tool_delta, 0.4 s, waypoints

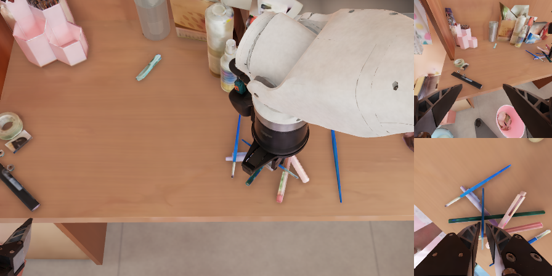R 85 679 315, 2 100 -3, 65 1 76, 9. L -304 604 202, 21 59 78, 96 1 -27, 80. Camera 703, -3 88 47, 100 4 0

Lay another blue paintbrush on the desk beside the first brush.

R502499497499500499492
